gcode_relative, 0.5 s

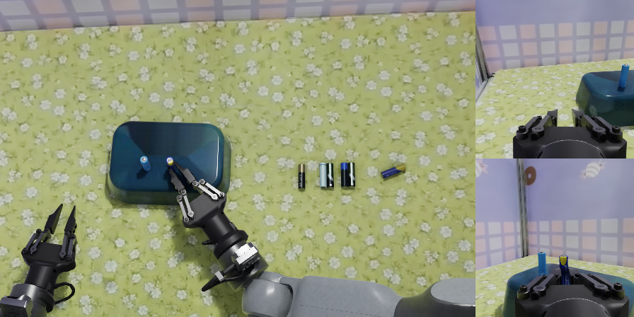R 517 49 88, 85 53 -3, 53 -85 0, 13. L 452 247 71, 92 -21 -34, -22 -97 0, 25. Camera 150 -45 1223, 31 -2 -95, -7 -100 0

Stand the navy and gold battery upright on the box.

T1 G91 G1 X-0.7 Y0.2 Z-0.6 A0.0 B0.0 C-0.3 S30.1
T2 G91 G1 X0.0 Y0.0 Z0.0 A0.0 B0.0 C0.0 S24.8
